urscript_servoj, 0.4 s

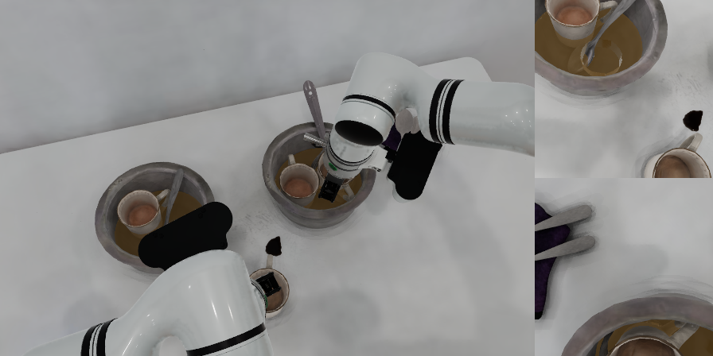R joints 75 99 -157 -47 78 57 -176, 446 -142 80, 22 -7 -97, -77 60 -22, 5. L joints -52 -108 136 109 -34 -97 -99, 289 42 145, 30 -10 -95, 17 -97 16, 24. Camera 118 62 801, 45 -13 -88, -27 -96 0
servoj([1.3062, 1.7213, -2.7382, -0.8275, 1.3588, 1.0014, -3.0800]) # right
rq_move(233) # right
servoj([-0.9097, -1.8937, 2.3679, 1.9005, -0.5887, -1.6863, -1.7197]) # left
rq_move(157) # left

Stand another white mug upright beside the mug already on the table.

servoj([1.3282, 1.6885, -2.7283, -0.8592, 1.3695, 1.0314, -3.0639]) # right
rq_move(255) # right
servoj([-0.9117, -1.8937, 2.3667, 1.9005, -0.5899, -1.6876, -1.7209]) # left
rq_move(155) # left
